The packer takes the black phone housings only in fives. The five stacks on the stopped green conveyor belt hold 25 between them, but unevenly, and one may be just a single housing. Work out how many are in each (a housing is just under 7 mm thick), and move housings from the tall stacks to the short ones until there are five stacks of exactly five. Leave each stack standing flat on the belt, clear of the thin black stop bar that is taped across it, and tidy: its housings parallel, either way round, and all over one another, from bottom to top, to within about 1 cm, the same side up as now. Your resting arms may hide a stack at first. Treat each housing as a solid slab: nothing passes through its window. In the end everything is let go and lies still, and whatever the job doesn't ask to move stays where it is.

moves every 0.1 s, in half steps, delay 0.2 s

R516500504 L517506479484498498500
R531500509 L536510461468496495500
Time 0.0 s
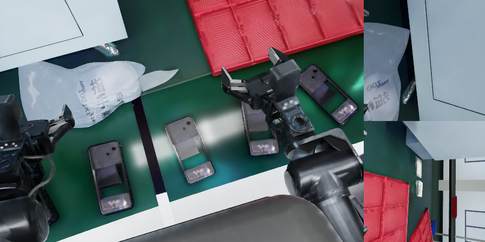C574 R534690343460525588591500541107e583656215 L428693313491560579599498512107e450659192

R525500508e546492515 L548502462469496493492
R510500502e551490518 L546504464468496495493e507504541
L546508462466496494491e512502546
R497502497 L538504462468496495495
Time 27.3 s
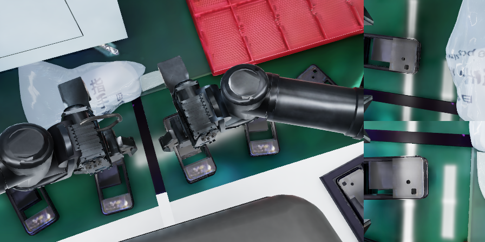C574 R507707298500600500593500537096e585635282 L463704286500600499593500537092e400615240

Re499488512
hold
hold
hold
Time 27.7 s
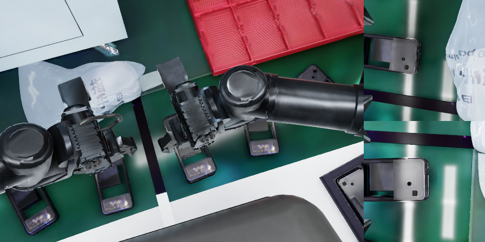C574 R506707297500600500593500537096e585634283 L463704287500600499593500537092e400614240

hold
hold
hold
hold
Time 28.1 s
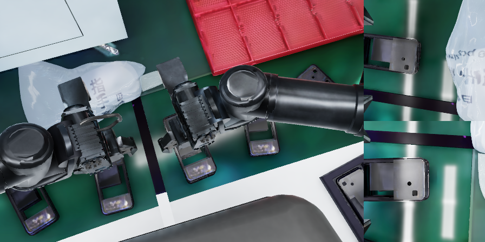C574 R506707297500600500593500538096e585634283 L463704287500600499593500537092e400614240

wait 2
R498518500
R498538500500498500500
R499546496
R499542496e486498507
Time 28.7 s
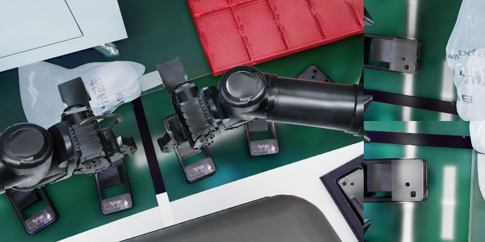C574 R506710298499600500593501538096e585634283 L463704286500600499593500537092e400614240

R499528496e489492510
R503520503
R501520504
R500520500
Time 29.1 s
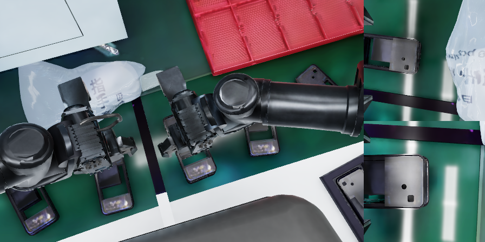C574 R506716297499600500592501538096e583635284 L463704286500600499593500537092e400614240

R500518498
R500518498
R500516498
R500514498499498498490
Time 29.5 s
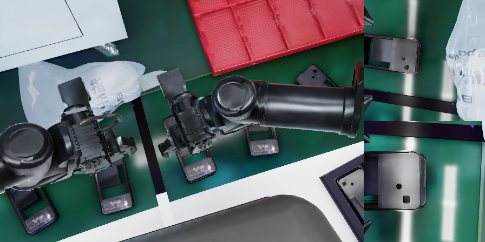C574 R506720297499600500593501538096e582635284 L463704286500600499593500537092e400614240

R500512498499498498490e492496506
R498506500500500500460
R500498502502500500463
R500498500500500500475
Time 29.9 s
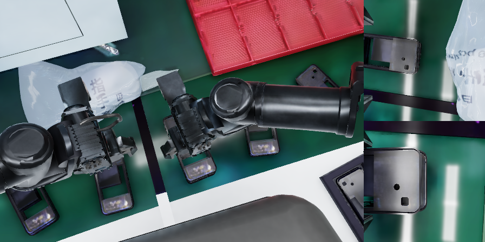C574 R506722297500600499592500538075e581635284 L463704286500600499593500537092e400614240

R500500500500500500479
R502500500500500500479
R500500500500500500479
hold
R500480500
R500460500
R527462508502504500490
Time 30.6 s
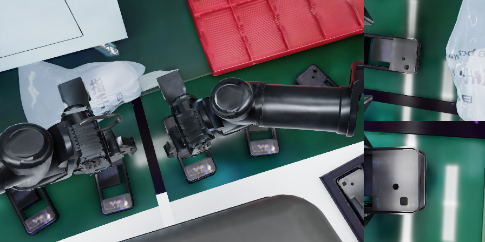C574 R506719296500600499592500539073e583634284 L463704286500600499593500537092e400614240

R556474513502510500490
R571482513500514500490
R569492510498514500490
R571500511500514500490
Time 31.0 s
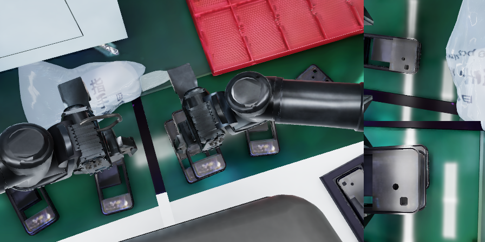C574 R516714299500600500595500532073e592631283 L463704286500600499593500537092e400614240

R573502511500514500490
R576504510500514500490
R575506512500514500490
R571508511500512498490
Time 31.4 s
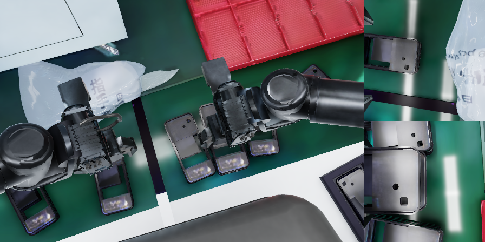C574 R531714301499600500597501523073e603627280 L463704286500600499593500537092e400614240

R546504507500508498490
R534504504500506500490
R534504506500506500490
R537506507500506500490
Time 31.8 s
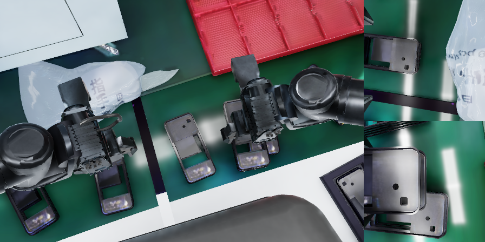C574 R540716303500600500598500518073e610624277 L463704286500600499593500537092e400614240

R530504505500506500490
R526504504
R518504504500504500490
R518502504
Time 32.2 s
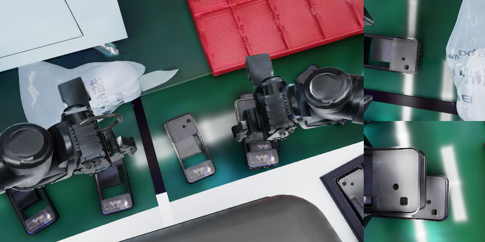C574 R545716303500600500599500515073e613622276 L463704286500600499593500537092e400614240

R518502502500504500490
R518502502
R516502502
R510502502
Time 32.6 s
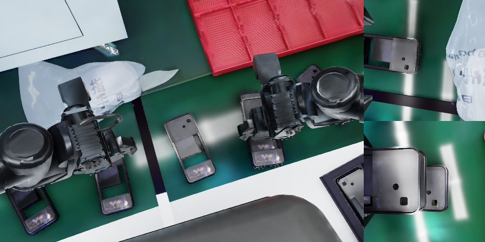C574 R549717304500600500599500513073e615621275 L463704286500600499593500537092e400614240

R504502501
hold
hold
hold
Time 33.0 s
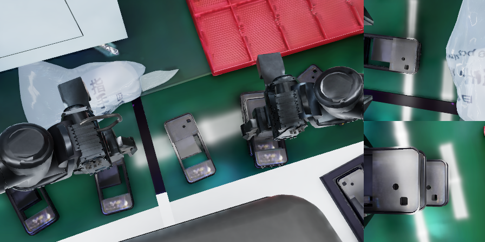C574 R550717305500600499599500513073e614621275 L463704286500600499593500537092e400614240

R500506518
R499512531
R498512536
R496508526
R498510518
R497512512
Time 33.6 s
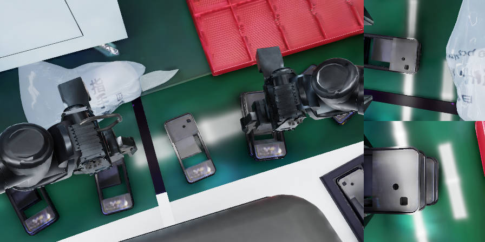C574 R550720310500600500599500512073e612622277 L463704286500600499593500537092e400614240

R498512510
R498510510500498500490
R498510510
R499510506
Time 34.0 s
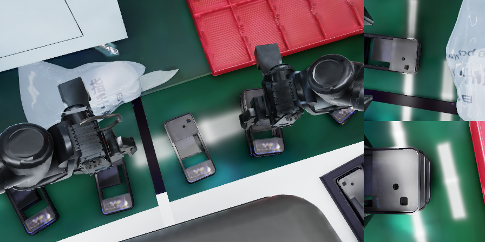C574 R550722312500600500599500513073e610623278 L463704286500600499593500537092e400614240

R498510501
R498506500500500500520
R498502500500500500520
R500502500500500500516
